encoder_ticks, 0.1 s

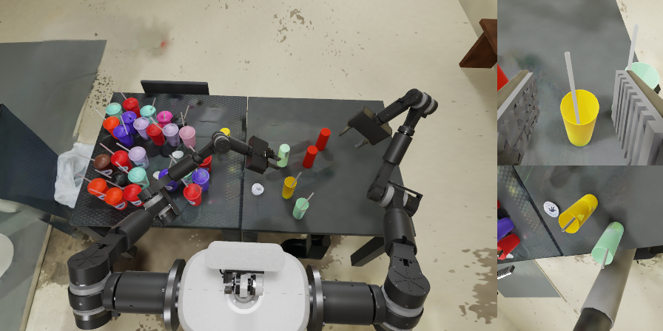R joints -31 74 106 -67 30 135 21, 624 -397 410, -2 48 -88, -38 -82 -44, 80. L joints -135 -98 143 -75 -68 61 41, 561 -112 303, -5 -85 -53, -100 6 0, 35. Camera -89 -12 1413, 50 2 -87, 5 -100 1
1690,2885,3251,1290,2392,3581,2283,80,512,935,3675,1196,1275,2737,2513,35

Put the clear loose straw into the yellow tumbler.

done
